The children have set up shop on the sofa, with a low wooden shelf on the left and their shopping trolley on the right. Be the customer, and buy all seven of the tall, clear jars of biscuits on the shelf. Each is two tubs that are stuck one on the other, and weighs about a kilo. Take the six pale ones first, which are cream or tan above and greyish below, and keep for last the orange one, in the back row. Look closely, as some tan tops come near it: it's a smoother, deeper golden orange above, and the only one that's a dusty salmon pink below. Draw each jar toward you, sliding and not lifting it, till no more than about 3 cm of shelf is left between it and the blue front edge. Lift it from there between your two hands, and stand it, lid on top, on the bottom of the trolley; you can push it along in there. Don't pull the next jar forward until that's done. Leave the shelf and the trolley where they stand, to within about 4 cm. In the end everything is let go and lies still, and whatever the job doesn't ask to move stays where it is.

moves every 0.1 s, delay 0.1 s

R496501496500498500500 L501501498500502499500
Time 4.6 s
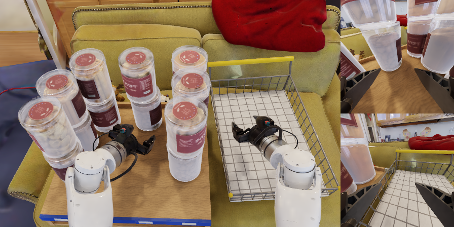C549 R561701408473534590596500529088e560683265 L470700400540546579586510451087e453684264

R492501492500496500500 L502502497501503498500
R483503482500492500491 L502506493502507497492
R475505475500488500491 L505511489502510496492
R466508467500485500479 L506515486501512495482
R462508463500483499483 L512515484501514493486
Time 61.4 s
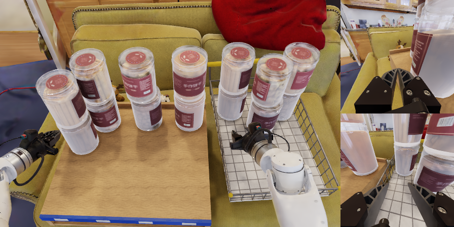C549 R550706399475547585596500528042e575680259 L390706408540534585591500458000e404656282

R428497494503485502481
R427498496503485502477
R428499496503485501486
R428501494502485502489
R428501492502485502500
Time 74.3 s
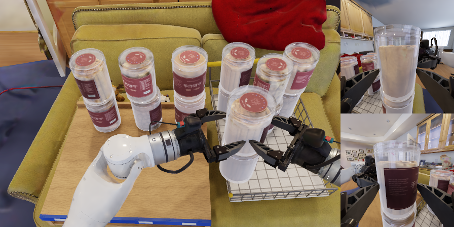C549 R557646358423501563563501577088e597669239 L546647360597502524524499403088e432674281

R550500509502503500500 L565496508501509498500
R550502509501503500500 L565498507501508498500
R550503510501503501500 L564499507501508498500
R549502510502503501500 L564498507501508498500
R543506509502503500500 L558502506501508498500
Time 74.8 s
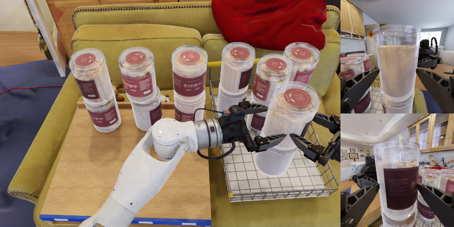C549 R586650363429501571571501571088e602664242 L575651367599502514514499401088e452668294

R537510508501502500500 L552506504501507498500
R522522505e509490506 L537517501500505499500
R511529503501500500500e505494503 L525524498500504499500
R500533500 L514527494500503499500
R496532498 L510526493
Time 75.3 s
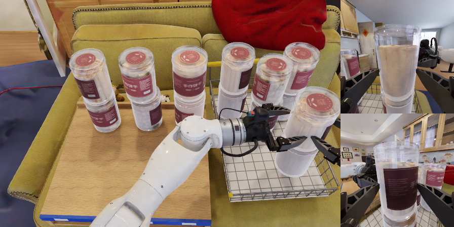C549 R600662366433501574574500567088e605661246 L589664370600502508508499400088e466661300

R494525498 L507519493501502498500
R494520499 L507514493
R496512499e505494503 L505506495
R499509498e507491502 L503503496
R505506494 L497497497
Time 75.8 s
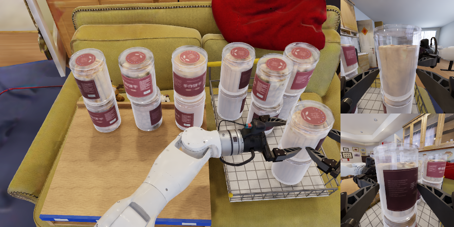C549 R600672365432499574574500568088e605662246 L589673370600501507507500400088e467661300

R510506492 L490498499
R511509488498503498500 L477501502501499500500
R511511486497506497500e505493471 L469505501503497502500
R506520485494511495500e500495455 L464507502506495503494
R501529485491515493500 L461509503509493504494
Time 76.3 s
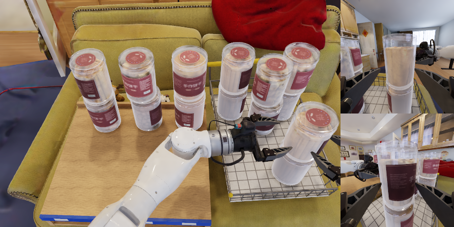C549 R605676361440505579580500561088e605660237 L578673371599501510510506401085e459665297

R493533485490517493500 L459512505510492505486
R491533487489518494500 L459512505510493505489
R487532489489518495500 L460511506510493505482
R486531491489518495500 L460510507510492506487
R484531494489518496500 L460511507509492506480
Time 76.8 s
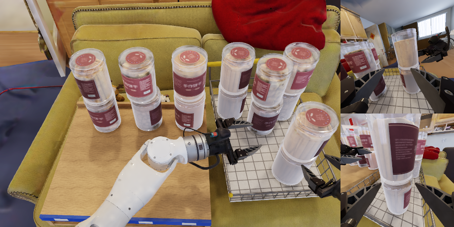C549 R603694356471528592595500530088e595662217 L558677375597507525522527406060e442671290

R482530496489517497500 L461510507509493507486e478507481
R481530499489517498500 L461511508509493507480e480506482
R482529502489518499500e469522502 L461509509509493506487
R483524509491515500500e471526512 L460511509509493507480
R484519515494513501500 L461511509509493508487
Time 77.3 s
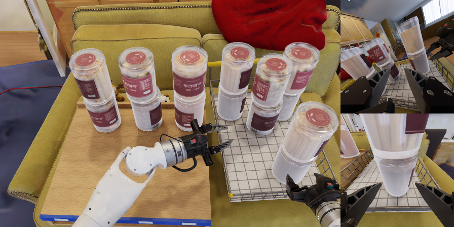C549 R597711356503548588600500497088e583669213 L538682381591513539529546416030e430673283

R491513520496508501494 L461511508508493509481
R493508523498504501494 L460511507508493509487
R502503525500502500495 L459511507508493508488
R502502525 L459511507507494508495
R503500526 L459511506507494509493
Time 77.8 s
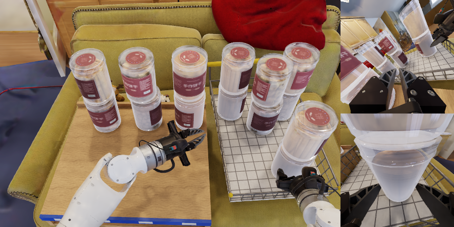C549 R597715366510552585599500488082e579677224 L519687386583519552531562428003e419672276

R505499526 L458510506507494510500
R507498526 L458511505506494510500
R508497526 L457511505506494510500e487497484
R508497525 L457511505506495510500e488497484
R509497526 L457511505505495509500
